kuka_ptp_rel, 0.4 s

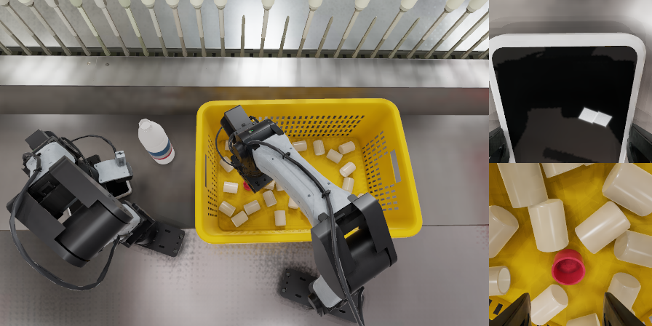R joints 50 105 76 -61 1 84, 216 20 79, 1 0 -100, -56 -83 0, 49. L joints 66 77 32 -46 1 112, 71 391 19, 1 -2 -100, -72 -70 1, 82. Camera -1 -7 830, 31 7 -95, 32 -95 3

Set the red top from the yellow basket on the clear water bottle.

R: PTP_REL {A1 -0.06, A2 0.03, A3 -0.01, A4 -0.05, A5 -0.16, A6 -0.28}
R: GRIP(48.1)
L: PTP_REL {A1 -0.04, A2 0.10, A3 -0.02, A4 0.28, A5 -0.06, A6 -0.07}
L: GRIP(98.2)
